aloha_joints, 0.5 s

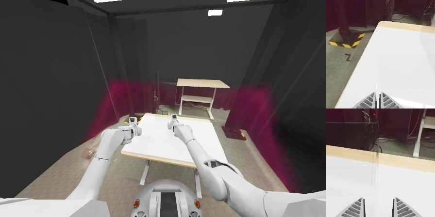R joints -48 10 -13 -68 2 -33 -12, 630 -48 61, 84 8 -53, 9 -100 0, 36. L joints 69 14 4 -118 -36 64 31, 491 241 108, 78 6 -62, 7 -100 -1, 3. Base. Camera -117 27 664, 87 0 -50, 0 -100 0
[1.200, 0.239, 0.069, -2.065, -0.629, 1.113, 0.533, 0.02, -0.830, 0.175, -0.221, -1.183, 0.041, -0.583, -0.214, 0.30, 0.000, 0.000, 0.000]

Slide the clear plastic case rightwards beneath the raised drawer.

[1.198, 0.264, 0.078, -2.062, -0.674, 1.096, 0.565, 0.00, -0.768, 0.152, -0.251, -1.085, 0.108, -0.531, -0.233, 0.14, 0.000, 0.000, 0.000]
